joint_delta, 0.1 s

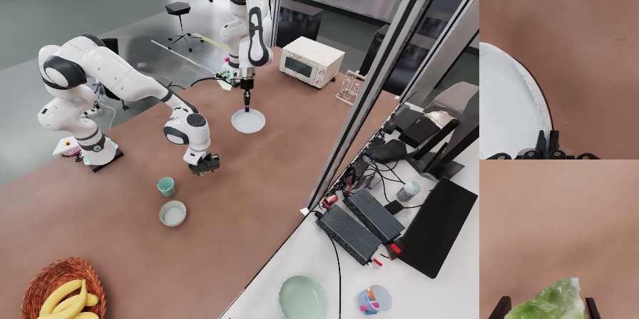R joints 24 25 4 -115 0 139 57, 521 -232 90, -1 -1 -100, -46 -89 1, 65. L joints -6 8 -22 -137 127 187 -21, 399 195 150, 39 -37 -84, -61 59 -54, 4. Camera 1101 -596 1036, -43 45 -79, 72 70 0

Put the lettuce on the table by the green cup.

R491525496485501543484460 L633518402520578513464496
